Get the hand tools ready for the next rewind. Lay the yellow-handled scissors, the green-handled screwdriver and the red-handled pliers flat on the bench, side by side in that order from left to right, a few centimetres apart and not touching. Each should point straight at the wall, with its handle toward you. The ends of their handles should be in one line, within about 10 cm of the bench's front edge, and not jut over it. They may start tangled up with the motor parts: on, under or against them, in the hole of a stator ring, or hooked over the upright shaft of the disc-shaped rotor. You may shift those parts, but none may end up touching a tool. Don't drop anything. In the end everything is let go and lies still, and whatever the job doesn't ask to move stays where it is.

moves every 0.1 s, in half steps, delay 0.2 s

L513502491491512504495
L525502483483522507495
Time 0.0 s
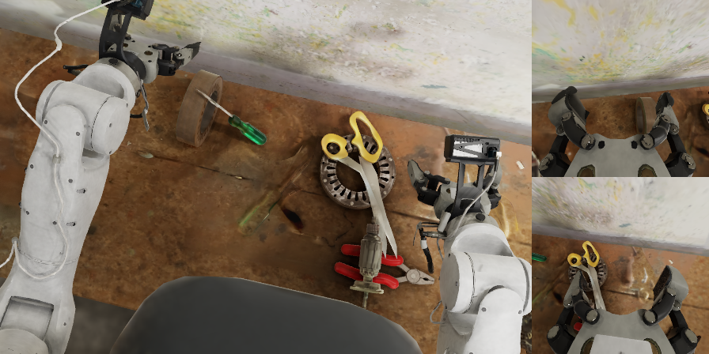C577 R574715307506559581600500493120e564708184 L457707360526556579595500468121e416699243

L545498469471542518486
L564500453458562526488
L569492454460568536481
L573494455462570544487e444360643
L571502454467572553481e451316648
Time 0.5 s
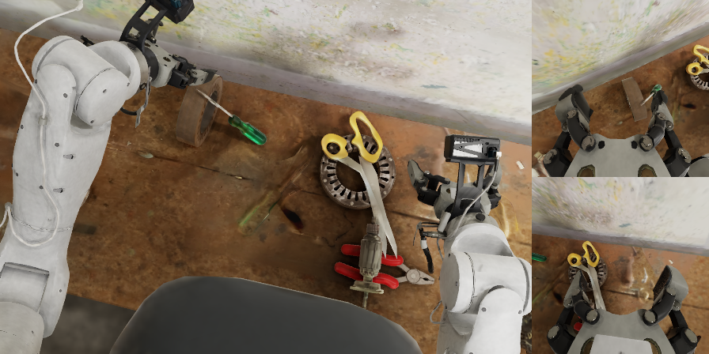C577 R574715307506559581600500493120e564708184 L475709346541584535567499425098e415684261

L552516453474576564487e506296637
L552534453479580573482e576308612
L553546457486582578487e640330583
L555554459499584582482e684368546
L556556465509584580488e707410505
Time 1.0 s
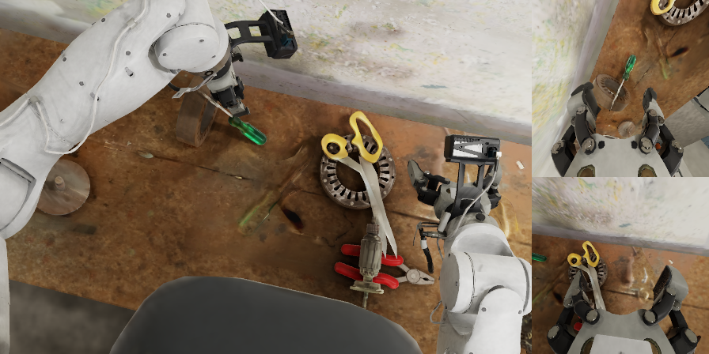C577 R574715307506559581600500493120e564708184 L492716332511599499514498401072e423656283

L543560478514564561487
L522564490516544542493
L501556494506522521500
L497544493500508508500
L491520504e510492498
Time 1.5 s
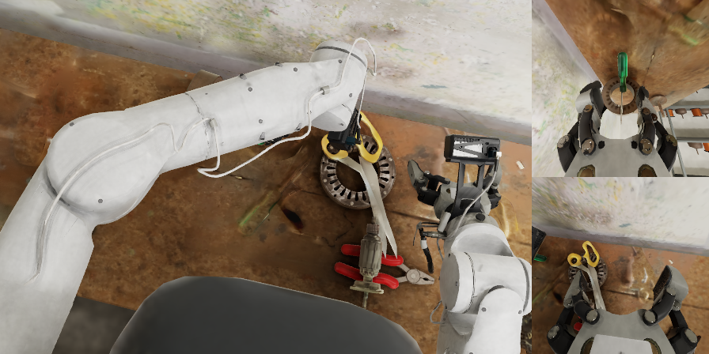C577 R574715307506559581600500493120e564708184 L502731326467593513463500407055e455644284

L498508498e506484501
L496494509
hold
hold
hold
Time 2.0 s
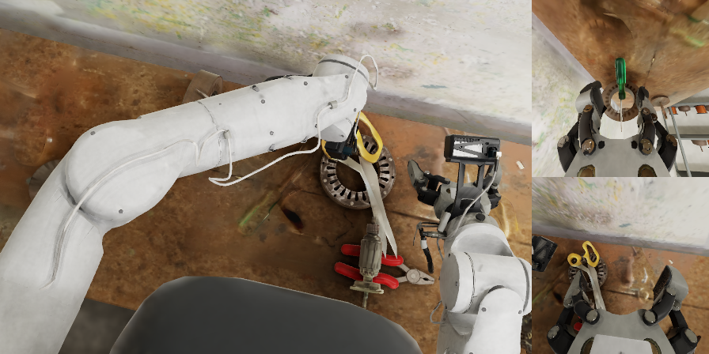C577 R574715307506559581600500493120e564708184 L500734326466593514462500407055e458646283

L496512501500498498500
L494524503500496498500
L485548505500494498500
L479566506e510524490
L478562502e512522489
L479544506
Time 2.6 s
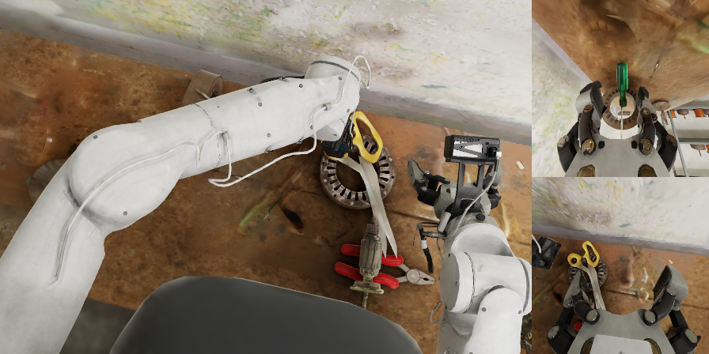C577 R574715307506559581600500493120e564708184 L499742327468594512465501406055e458648282

L488528502
L494516499
L498506498500498500460
L500504498500498500460
L500502498500500500460
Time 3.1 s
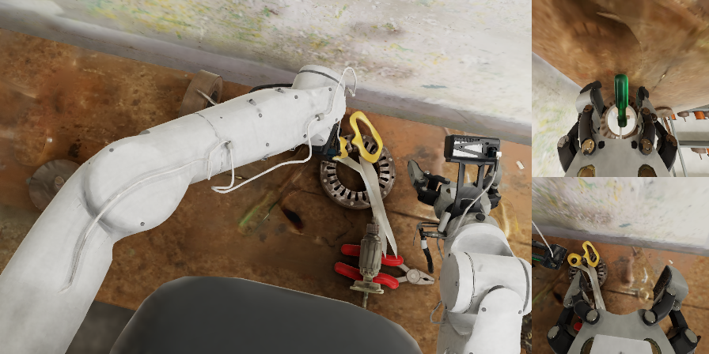C577 R574715307506559581600500493120e564708184 L496748328467594513466501406042e460652280

L500502498498500500477
L500502498498500500478
L502502500500500500478
L502502498500500500478
hold
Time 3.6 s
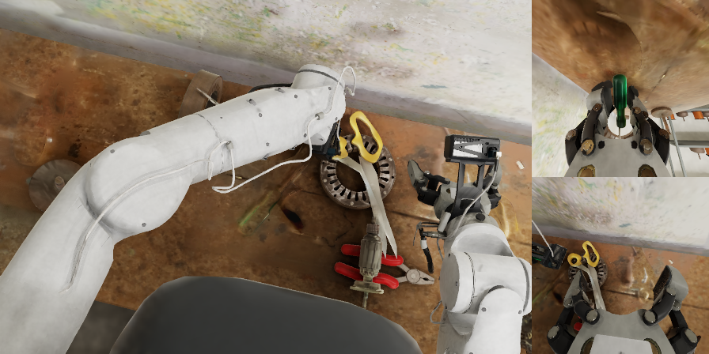C577 R574715307506559581600500493120e564708184 L496749328467593513466501406022e460652280

hold
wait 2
L502494498
L506488497
L514464497
L518442501
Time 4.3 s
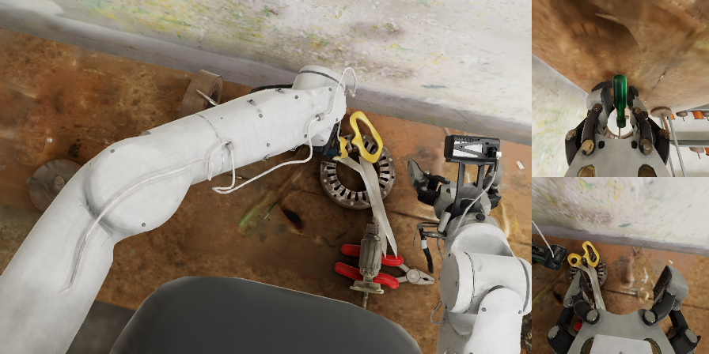C577 R574715307506559581600500493120e564708184 L496748327467594512466500406022e460651281

L517448503
L511462504
L505478503e505476503
L501488506e506482501
L496492511
